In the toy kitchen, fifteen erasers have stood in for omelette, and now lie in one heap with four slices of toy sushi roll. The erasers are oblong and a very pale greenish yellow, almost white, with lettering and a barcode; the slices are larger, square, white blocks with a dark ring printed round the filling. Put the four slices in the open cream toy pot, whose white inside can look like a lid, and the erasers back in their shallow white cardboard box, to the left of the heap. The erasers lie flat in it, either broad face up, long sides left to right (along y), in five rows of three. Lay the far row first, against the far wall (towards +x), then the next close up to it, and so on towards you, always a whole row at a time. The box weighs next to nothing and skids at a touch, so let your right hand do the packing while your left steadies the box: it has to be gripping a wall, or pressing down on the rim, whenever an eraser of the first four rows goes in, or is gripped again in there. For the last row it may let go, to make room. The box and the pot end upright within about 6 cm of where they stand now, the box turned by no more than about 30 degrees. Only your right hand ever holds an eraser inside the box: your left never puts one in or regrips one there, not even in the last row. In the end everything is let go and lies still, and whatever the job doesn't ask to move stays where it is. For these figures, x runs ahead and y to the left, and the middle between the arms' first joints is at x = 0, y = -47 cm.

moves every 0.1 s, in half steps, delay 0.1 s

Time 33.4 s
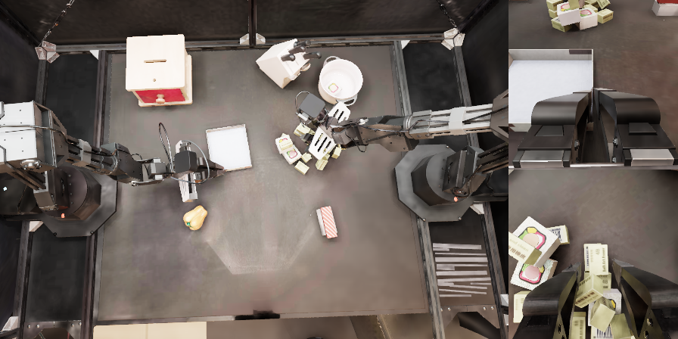C577 R535719329456584531555498584033 L481718302590542513485501599001

R492490510
R496492508
R496494506
R498496504
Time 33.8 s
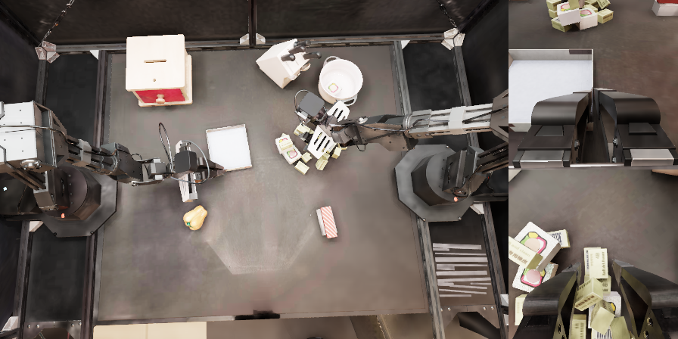C577 R535718330455584531555499583033 L481718302590542513485501599001

R498496502
hold
hold
R498498502500500500477
R500498500500500500477
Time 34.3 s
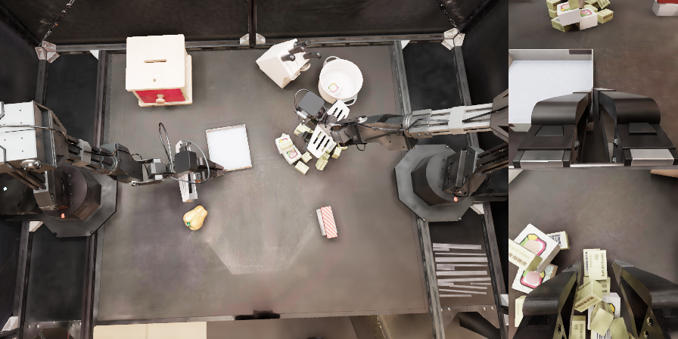C577 R534718330455584531556498583028 L481718302590542513485501599001

R500500500500500502487
R500498500500500502492
R500500500500500500492
R502502500500500500492
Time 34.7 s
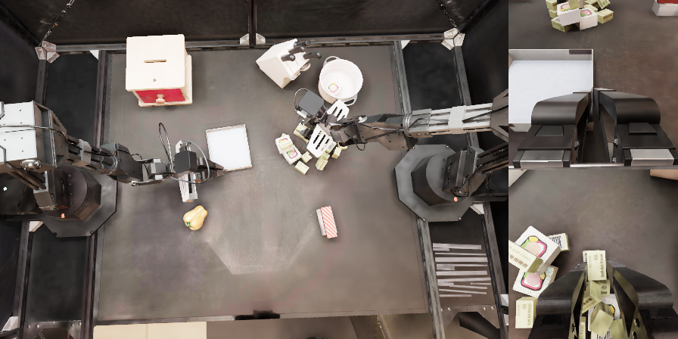C577 R534718330455583532556499583019 L481718302590542513485501599001

hold
hold
R502470500502500508490
R502440498503500516490
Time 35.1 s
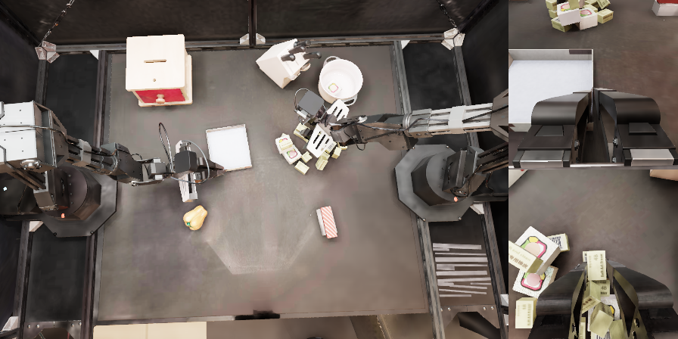C577 R534717330454583532556499583019 L481718302590542513485501599001

R492424498506492508490
R490446496504490500490
R478436493502486494490
R448448488504480492490
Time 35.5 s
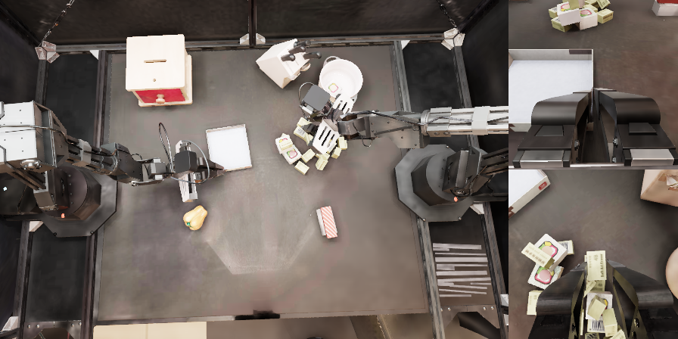C577 R533706330450581532550496587018 L481718302590542513485501599001

R423466483504476494490
R423490479504478492490
R421500478506476492490
R417502480508474494490
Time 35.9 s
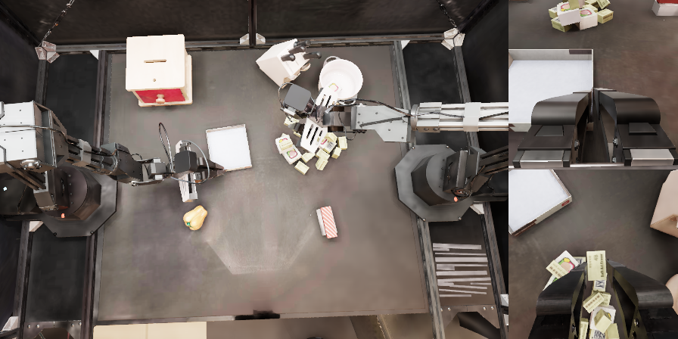C577 R523701329450582528538491592018 L481718302590542513485501599001

R421504480508474494490
R419502480508474496490
R415504480510474496490
R421502480510476498490
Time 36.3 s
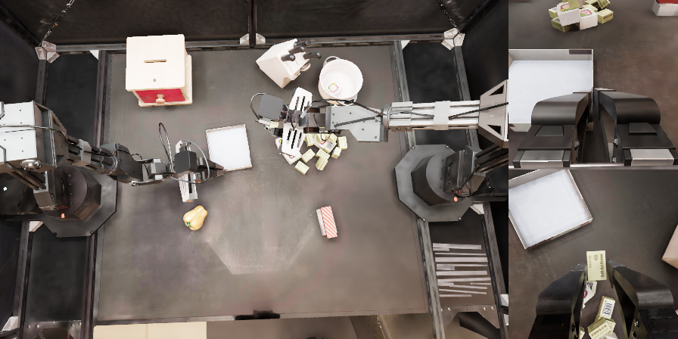C577 R510702327449583525522484596018 L481718302590542513485501599001

R419502478510474500490
R413502478510472502490
R419502478510476502490
R421514480510476506490
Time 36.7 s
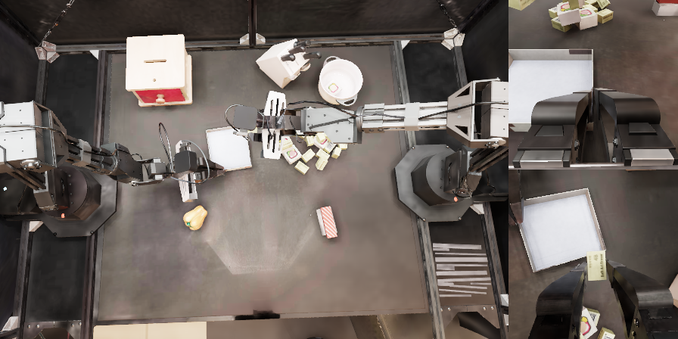C577 R497703325447582522507478597018 L481718302590542513485501599001

R425526481510474506490
R429528483510476506490
R451518484506484506490
R458510492504488506490
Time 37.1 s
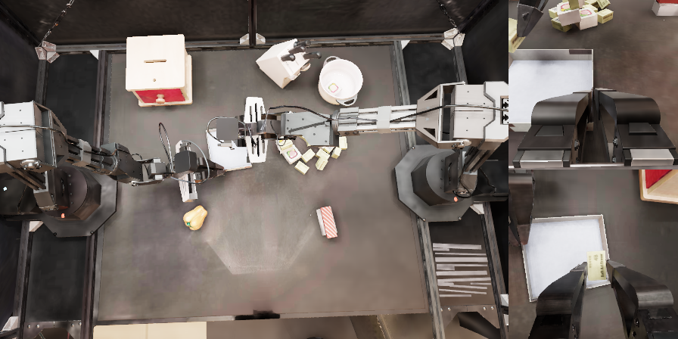C577 R486708323443580520494472596018 L481718302590542513485501599001

R460508498504488506490
R462508504504490506490
R466506506502494506490
R472502509502496506490
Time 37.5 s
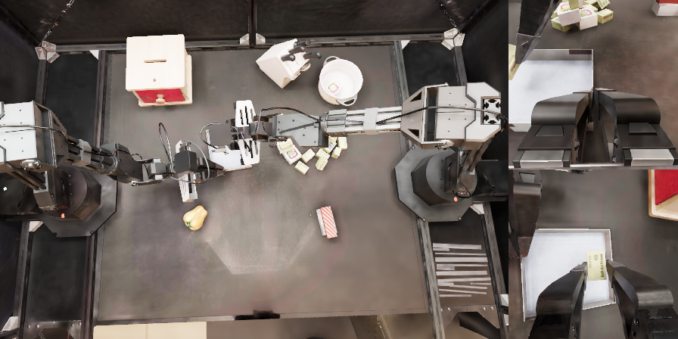C577 R481711323440578517487469594018 L481718302590542513485501599001

R476500509500498506490
R476498507500496506490
R478500507
R476498507502498504490
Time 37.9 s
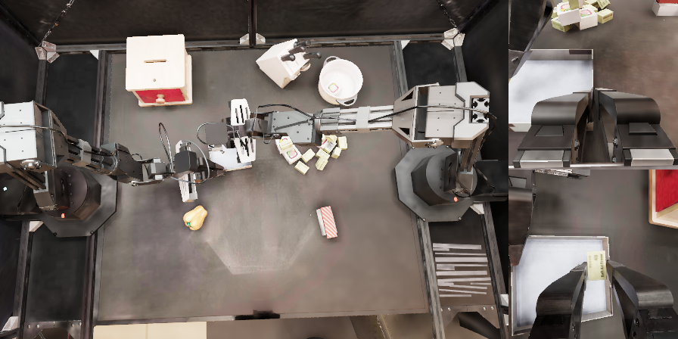C577 R478713324439578516484469594018 L481718302590542513485501599001

R478496503
R484494501
R490492500
R490490500
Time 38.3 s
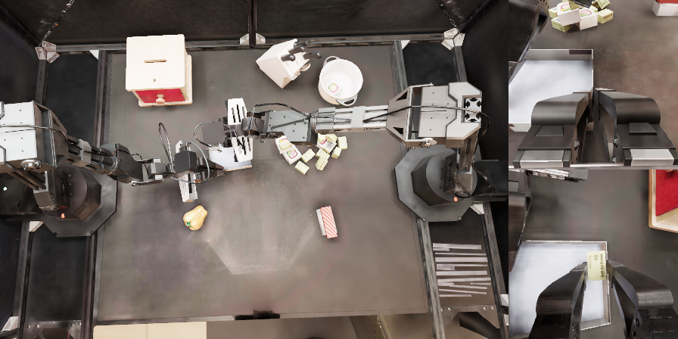C577 R476714325439577516484468593018 L481718302590542513485501599001

R490490500
R490490500
R494494498
R496496498
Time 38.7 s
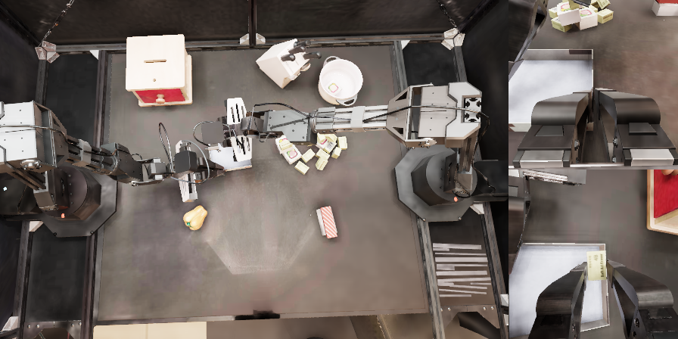C577 R476713325438577516484468593018 L481718302590542513485501599001

hold
hold
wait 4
R494504502498502502490
R490506504496504502490
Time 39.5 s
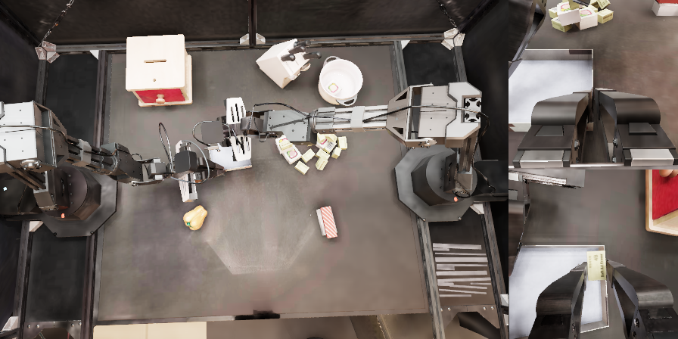C577 R475713325438576516485468593018 L481718302590542513485501599001

R492508502
R496510500
R498514500498502498490
R500516500
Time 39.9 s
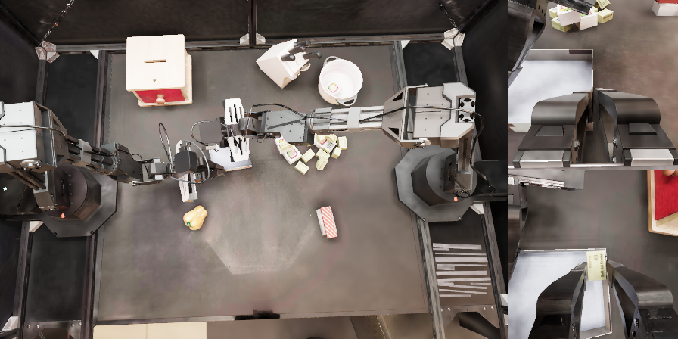C577 R474715325437576516486469594018 L481718302590542513485501599001

R500514500498500496490
R500512500
R500512500
R502514500
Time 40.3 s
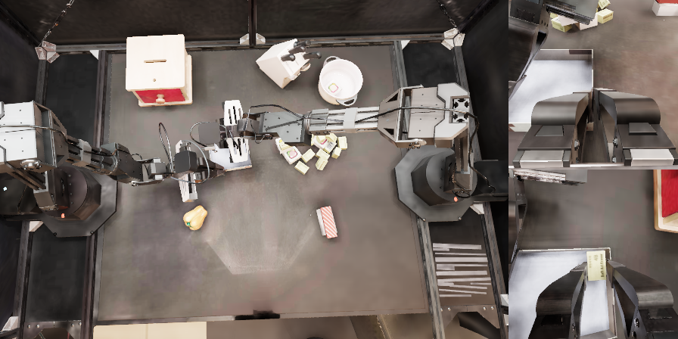C577 R474718325439577515486470594018 L481718302590542513485501599001

R502510502
R502504502
R502504502
R504504502
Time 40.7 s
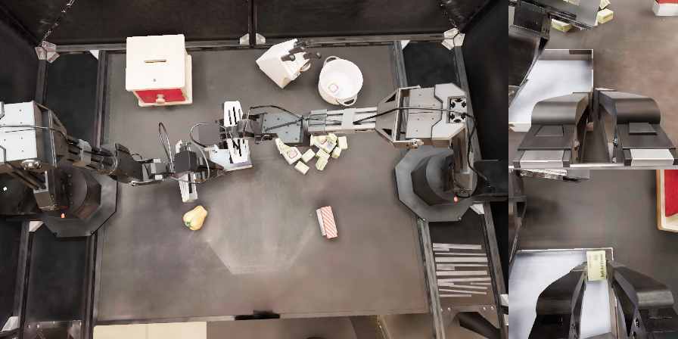C577 R474719325439578515486470594018 L481718302590542513485501599001

R504502502
R504502502
R504502502
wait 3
R500504502
R496500508
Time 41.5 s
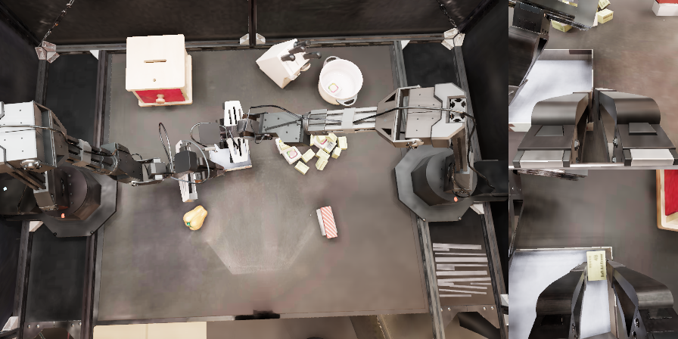C577 R474719325439578515486470594018 L481718302590542513485501599001

R496502510
R493500512500504500490
R492496508
R492494506
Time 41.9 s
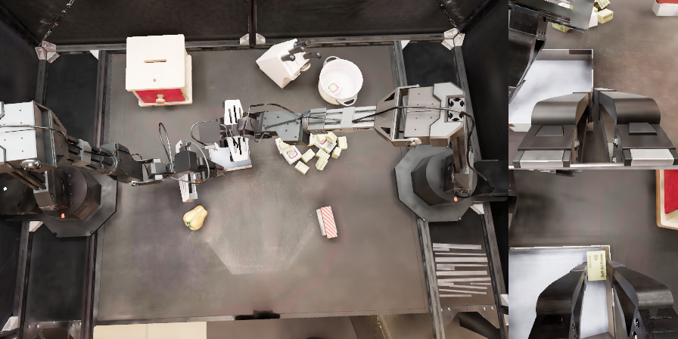C577 R474720326439578516486471595018 L481718302590542513485501599001

R494498504
R494496504
R494496502
R494496502
R496496502
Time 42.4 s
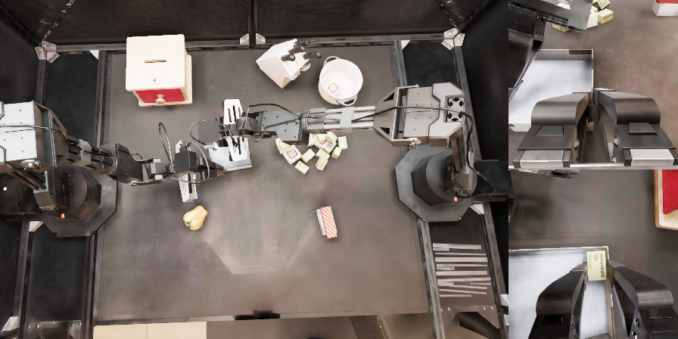C577 R474719327439578516487470595018 L481718302590542513485501599001

hold
hold
hold
hold
R500500500500498500514
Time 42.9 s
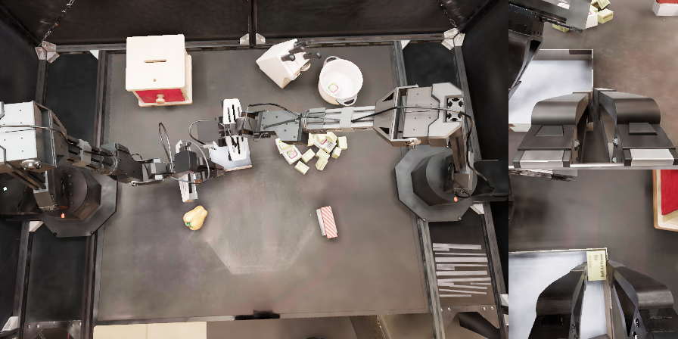C577 R473719327439578516487470595018 L481718302590542513485501599001

R500502500500500500508
hold
hold
hold
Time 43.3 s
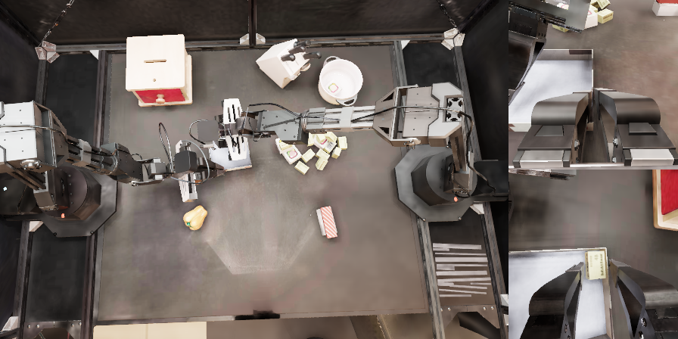C577 R473719327439578516487470595026 L481718302590542513485501599001

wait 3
R500486498500498502500
R500472500502500504500
R514458503
R528442503502502506500
